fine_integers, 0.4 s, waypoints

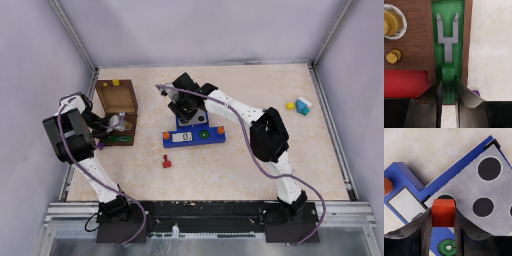R 365 86 113, 29 47 -84, 83 -55 -2, 24. L 316 412 39, -1 -42 -91, -100 1 1, 14. Camera -169 10 967, 49 4 -87, 0 -100 -4
36493,8591,11282,-24348,-13014,-7110,2429,31630,41227,3917,19717,-19777,4289,1371

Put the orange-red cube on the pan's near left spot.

36553,8736,10168,-24325,-13188,-6865,0,31610,41093,3801,19689,-19819,4205,0
